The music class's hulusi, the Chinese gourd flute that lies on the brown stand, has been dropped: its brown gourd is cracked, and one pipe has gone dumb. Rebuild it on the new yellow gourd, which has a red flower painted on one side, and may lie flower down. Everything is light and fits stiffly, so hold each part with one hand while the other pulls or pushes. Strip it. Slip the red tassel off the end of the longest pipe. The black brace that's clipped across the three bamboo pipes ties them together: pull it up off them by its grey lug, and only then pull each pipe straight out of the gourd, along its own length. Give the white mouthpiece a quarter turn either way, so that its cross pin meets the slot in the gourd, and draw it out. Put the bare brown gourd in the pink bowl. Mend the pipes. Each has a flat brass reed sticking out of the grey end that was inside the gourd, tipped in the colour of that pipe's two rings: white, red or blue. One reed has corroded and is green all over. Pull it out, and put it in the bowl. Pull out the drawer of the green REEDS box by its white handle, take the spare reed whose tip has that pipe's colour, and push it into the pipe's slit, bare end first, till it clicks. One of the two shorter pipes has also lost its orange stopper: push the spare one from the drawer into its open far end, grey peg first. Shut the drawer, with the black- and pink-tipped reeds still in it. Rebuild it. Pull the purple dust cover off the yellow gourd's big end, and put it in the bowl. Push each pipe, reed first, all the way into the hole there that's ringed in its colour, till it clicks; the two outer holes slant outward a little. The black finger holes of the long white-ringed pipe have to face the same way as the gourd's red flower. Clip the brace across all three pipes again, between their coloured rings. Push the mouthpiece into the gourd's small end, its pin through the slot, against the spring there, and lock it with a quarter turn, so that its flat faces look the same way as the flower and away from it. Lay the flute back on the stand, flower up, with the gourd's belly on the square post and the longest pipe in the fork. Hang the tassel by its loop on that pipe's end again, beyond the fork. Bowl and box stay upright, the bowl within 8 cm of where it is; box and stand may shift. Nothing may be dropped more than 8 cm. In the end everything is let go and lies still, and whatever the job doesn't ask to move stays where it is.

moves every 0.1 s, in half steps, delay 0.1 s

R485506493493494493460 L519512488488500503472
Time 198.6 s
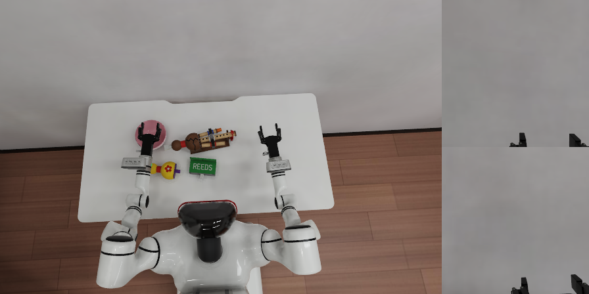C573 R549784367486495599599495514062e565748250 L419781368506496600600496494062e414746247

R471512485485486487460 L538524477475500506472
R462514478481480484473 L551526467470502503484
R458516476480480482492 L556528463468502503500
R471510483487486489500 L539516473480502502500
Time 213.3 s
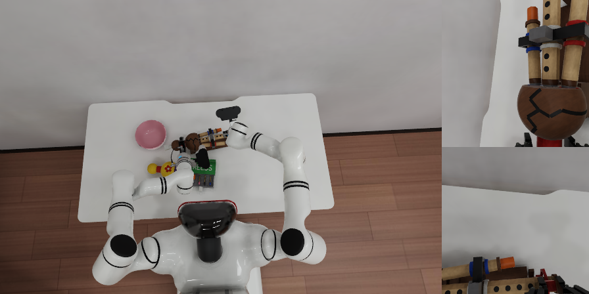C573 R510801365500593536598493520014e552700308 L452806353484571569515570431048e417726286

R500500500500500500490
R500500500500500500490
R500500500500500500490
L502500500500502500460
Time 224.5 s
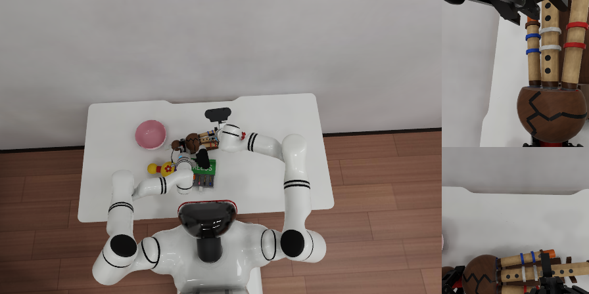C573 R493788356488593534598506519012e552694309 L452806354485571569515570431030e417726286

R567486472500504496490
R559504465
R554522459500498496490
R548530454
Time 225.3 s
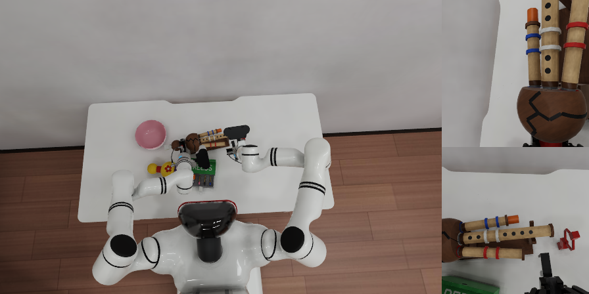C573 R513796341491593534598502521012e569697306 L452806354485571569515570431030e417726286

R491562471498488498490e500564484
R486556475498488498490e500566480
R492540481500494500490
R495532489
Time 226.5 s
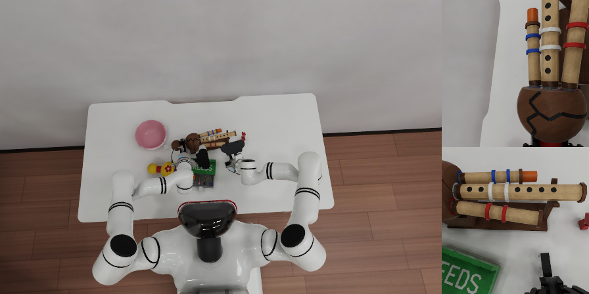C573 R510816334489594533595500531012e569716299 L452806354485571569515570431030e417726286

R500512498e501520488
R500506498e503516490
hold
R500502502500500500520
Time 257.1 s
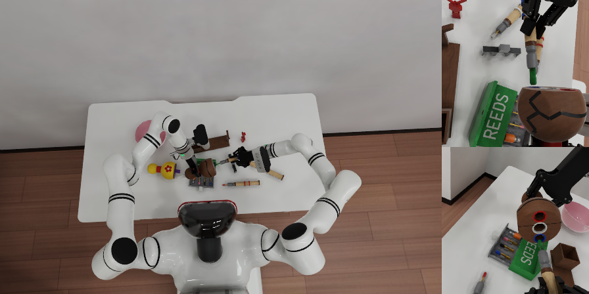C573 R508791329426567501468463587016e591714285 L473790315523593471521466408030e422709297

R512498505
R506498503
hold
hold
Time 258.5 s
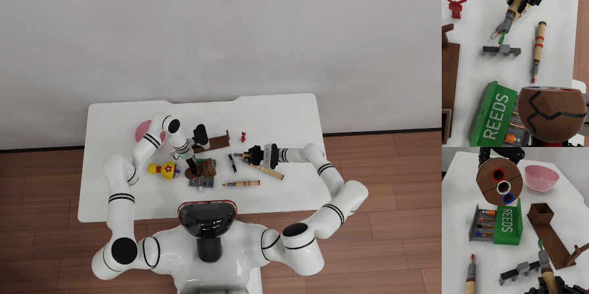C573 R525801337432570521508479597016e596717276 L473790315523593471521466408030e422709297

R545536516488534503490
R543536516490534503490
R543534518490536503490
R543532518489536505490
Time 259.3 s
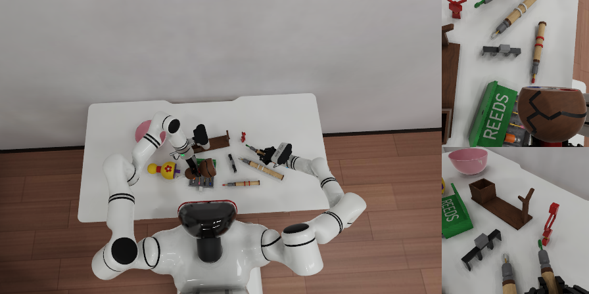C573 R544815345443571542556496583016e595724268 L473790315523593471521466408030e422709297

R515520507496514504490
R512522505498510502490
R510522503498508502490
R508518503498508502490
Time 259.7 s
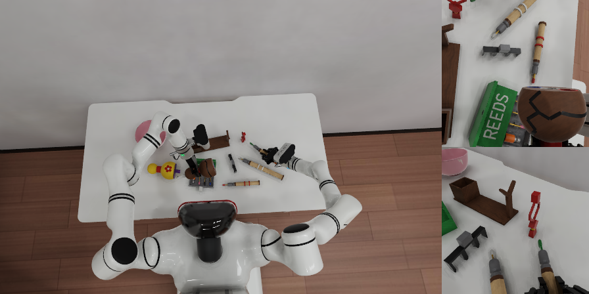C573 R547819346446570546564499577016e593727267 L473790315523593471521466408030e422709297

R504510502
R500510502
R500514500
R496514500
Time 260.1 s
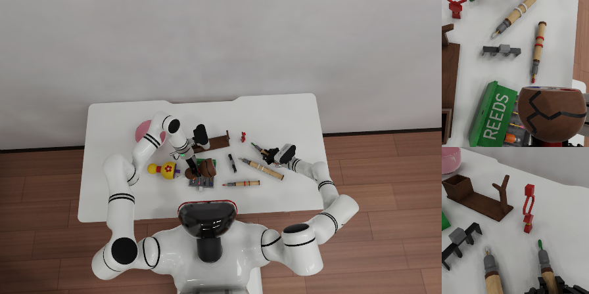C573 R549822347447571547566499575016e591728268 L473790315523593471521466408030e422709297

R496514502
R496510502
R496504500
hold
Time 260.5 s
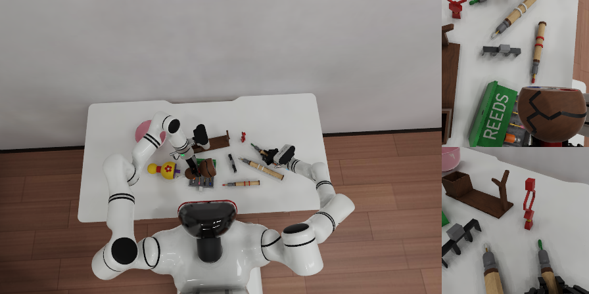C573 R549824347447571547566499575016e589730268 L473790315523593471521466408030e422709297

R498500500500500502519
R498500500500500502519
R498502500500502500515
hold
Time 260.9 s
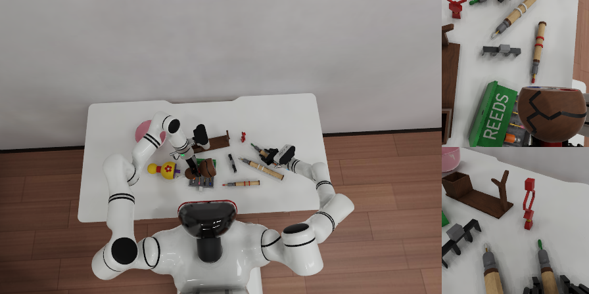C573 R548824347447570547567500575032e589730268 L473790315523593471521466408030e422709297

hold
hold
hold
hold
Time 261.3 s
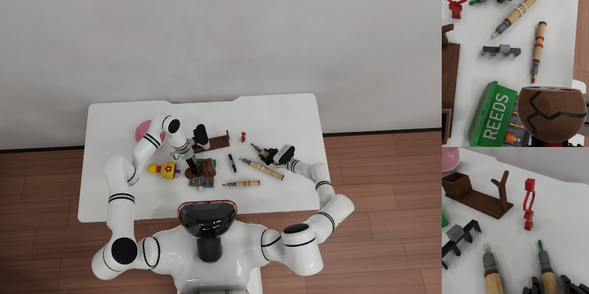C573 R548824347447570548567500575033e589730268 L473790315523593471521466408030e422709297

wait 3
R509488493 L500500500489458513490
R515478485 L500500500477416528490
R524476484 L498502500475406530490
R520476484 L500502498477406530490
R506458480498500504500 L500500498479414526490
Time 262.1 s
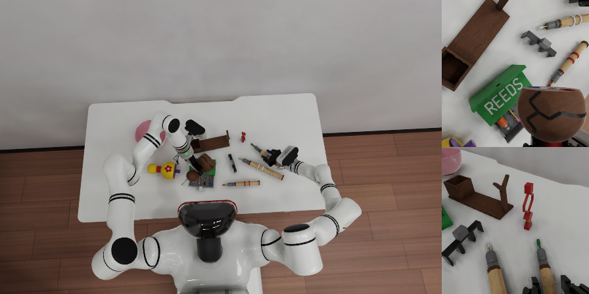C573 R551820344447570548567500574033e594727264 L472790316523593471575464445030e422709297

R492440477495500508500 L502500496480424522490
R490446481497498508500 L498500498484444517490
R479448484495500510500 L498502498486450517490
R469444485493502511500 L500502498484442519490
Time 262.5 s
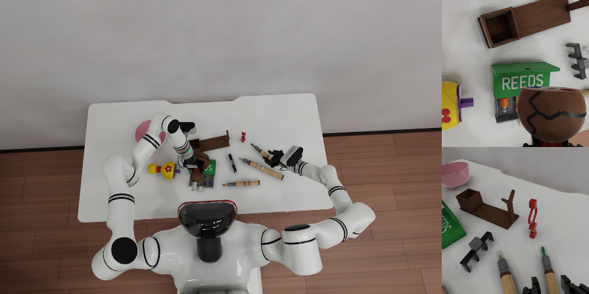C573 R550810340444569546567506574033e600720260 L472790316523593471597475496030e422710297

R463438486495500512500 L502500496484440519490
R477460490497500508500 L500500496491464511490
R477460490495500508500 L500502496491466511490
R471448487493502511500 L500502498486444519490
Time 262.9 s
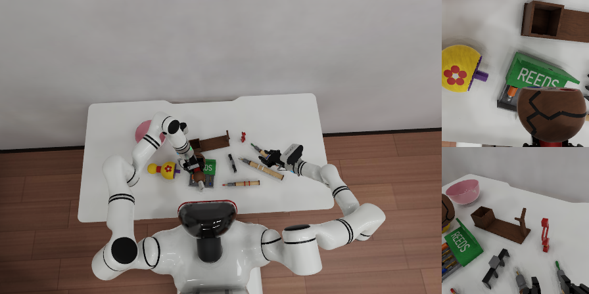C573 R544800337439566543567514573033e604714259 L472790316523593471593488535030e422710297

R463438488495500512500 L500500496484440519490
R477460492497500508500 L502500496491466511490
R477460490497500508500 L500502496489464511490
R471446487493502511500 L500500496484444517490
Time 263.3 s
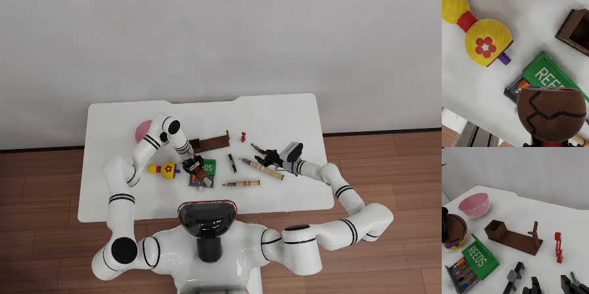C573 R538790335435563541566522571033e607708259 L472790316523593471574503567030e422710297

R463436488493502513500 L500500498484440519490
R476460494497500508500 L500502496491464511490
R476458494497500508500 L517496510500488498490
R471444489495502510500 L532490523507494489490
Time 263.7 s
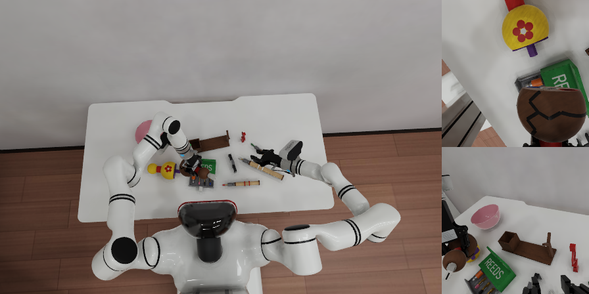C573 R532780332430560539565530569033e609703258 L473790316524593471548514587030e422711297

R463436488495502512500 L541488530509494487490
R476460494497500508500 L526494519505496492490
R480464494497500508500 L534490525507496489490
R475456492495502510500 L549486537510492483490
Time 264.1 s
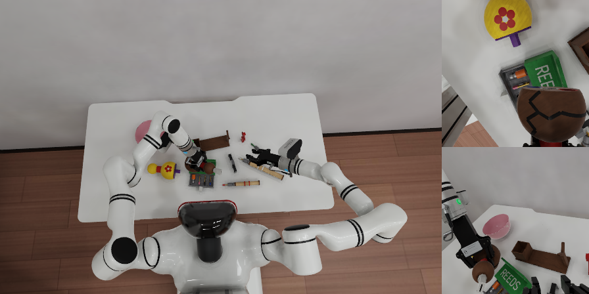C573 R526770330427557538564537567033e610697258 L479788321531592478545506589030e423711297

R471450489495500510500e504468504 L558484544512490481490
R484472495e501478506 L556484541512492481490
R496492500 L553484539512492483490
L543488534509492485490
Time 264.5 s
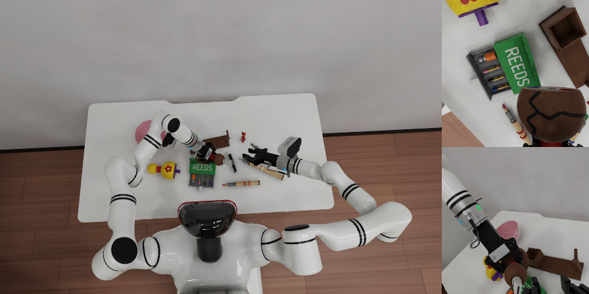C573 R522763329424554537562542566033e610693258 L490784330544589488540493591030e423712296

L536492525507494487490
L528494521507496491490
L523494516505496492490
L521494514503496492490
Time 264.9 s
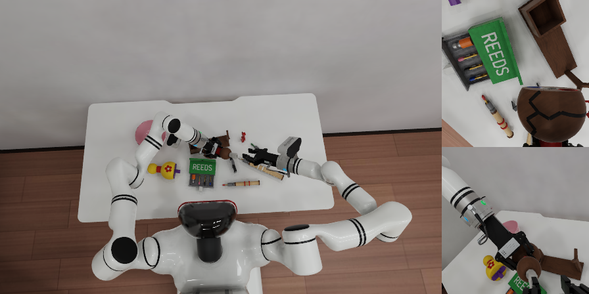C573 R522763329424554537562542566033e610693259 L497782336552586495535484592030e424713296

L517496510503498494490
L513498507502498496490
L513498507502498496490
L515496509502498496490
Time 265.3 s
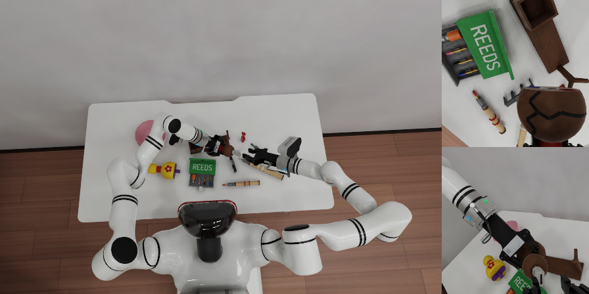C573 R522763329424554537562542566033e610693259 L500781338555584498533481592030e425713296

L513498507502498496490
L509498507
L506500503
hold
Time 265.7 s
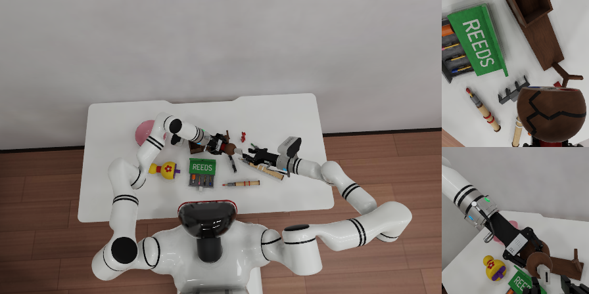C573 R522763329424554537562542566033e610693259 L502781340556583500532479592030e425714296

hold
hold
R485514509500500502500
R470526517500500504500
R460530518
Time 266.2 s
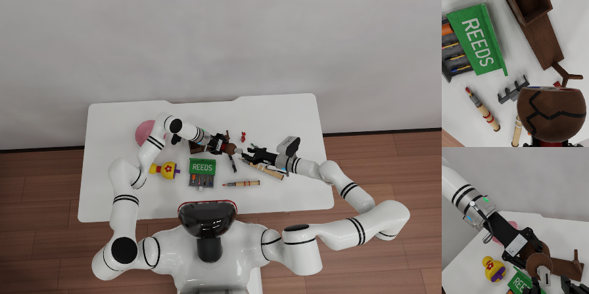C573 R520765330424553537562543566033e610695260 L502781340556583499532479593030e426714296

R462526519
R475516510
R490506503
hold
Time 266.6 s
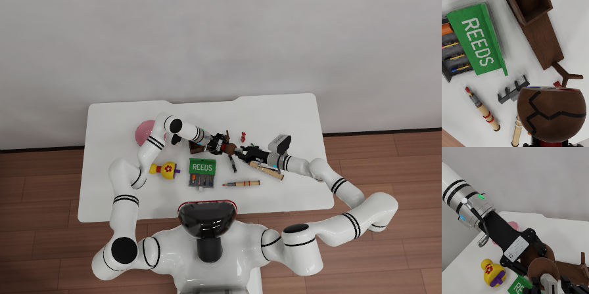C573 R515769333423553537561543566033e607700265 L502781340556583499532479593030e426714296

R498500500500500500467
R498500500500500500467
R498500498500500500481
R500500500500500500491
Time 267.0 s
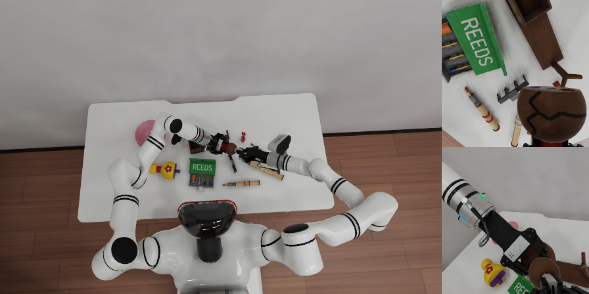C573 R514769333423553537561543566010e607700266 L502781340556583500531479593030e426714296

R500500500500500500491
R500500500500500500491
R500500500464524517491
R500500500431548534491
R500500500424552537491
R500500500422552537491
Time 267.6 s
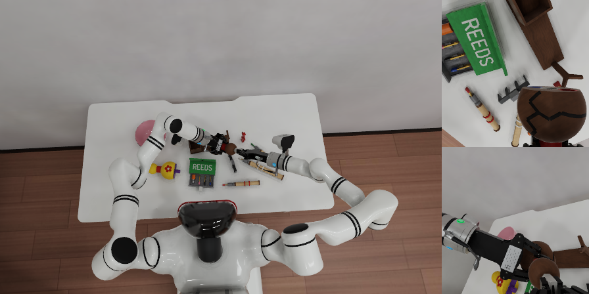C573 R514770333423553537563571531010e607698267 L502781340556583499532479593029e426714296

R500500500422552537491
R500498498424552535491
R500498498422554537491
R500498500422554537491
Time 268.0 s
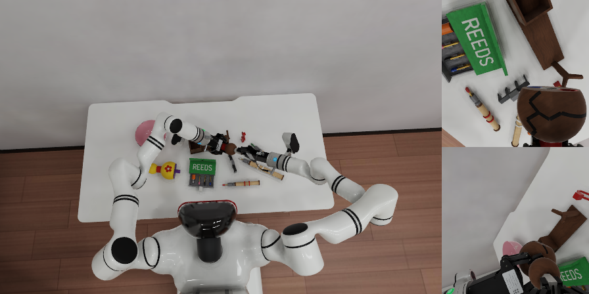C573 R515770333423553537538583460010e607694270 L502781340556583499532479593029e426714296

R509492495458528520491
R517486492492504503491
R527478486
R534472483
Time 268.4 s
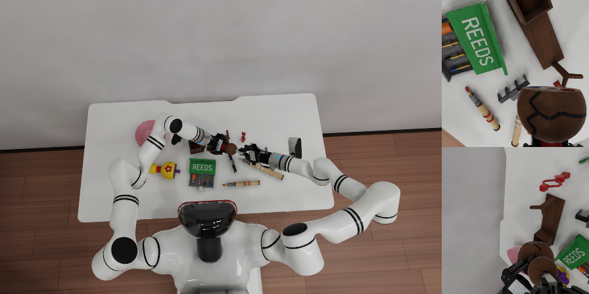C573 R517768332423553536519573434010e607689270 L503781340556583499532479593029e426714296

R523482488
R506494497
R496496498
R498496500
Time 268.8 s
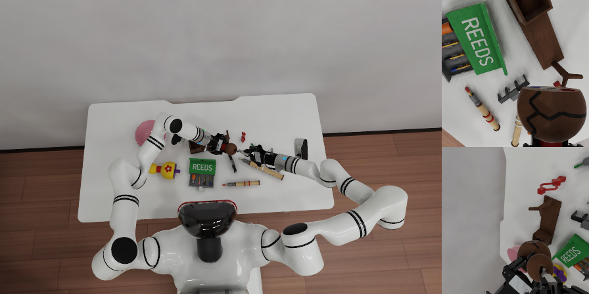C573 R521765330423553536519573434011e608686267 L502781340556583499532479593029e425714295

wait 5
L471502509510494503490
L442504521518488506490
L450504517514492505490
L454502518514492505490
